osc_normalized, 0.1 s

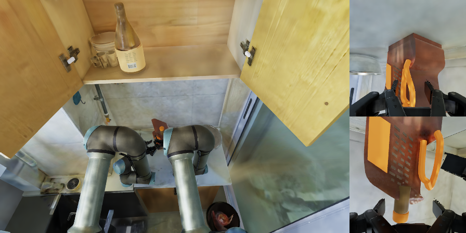R 661 75 209, 92 39 -3, -39 92 -9, 87. L 632 134 131, 73 -60 -33, 63 78 0, 52. Camera -50 -8 1123, 69 -2 -73, -5 -100 -3

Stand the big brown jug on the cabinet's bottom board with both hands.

[0.016, 0.008, -0.001, 0.000, 0.000, 0.000, -0.98, 0.009, -0.005, -0.002, 0.000, 0.000, 0.000, -0.18]
